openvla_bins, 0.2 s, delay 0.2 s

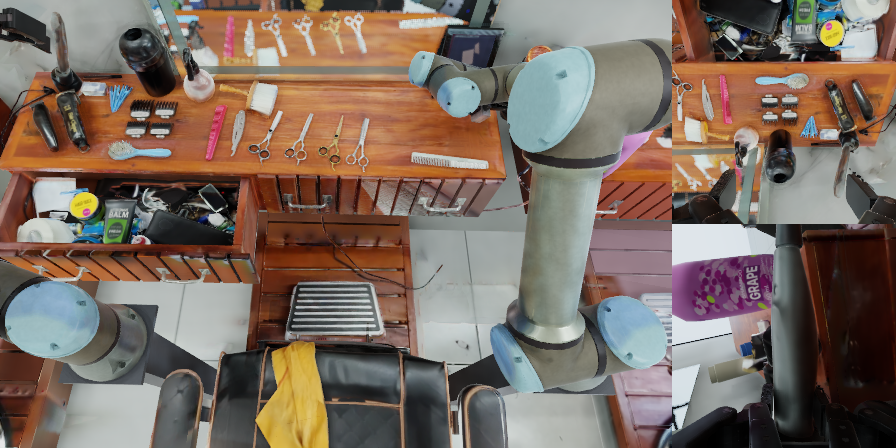R 477 -306 1077, 93 14 34, -37 21 91, 35. L -498 -282 683, 0 -4 100, -100 -4 0, 88. Camera 925, 2 -44 -90

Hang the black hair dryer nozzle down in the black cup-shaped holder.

129 130 134 128 128 128 0 128 128 128 128 128 128 255
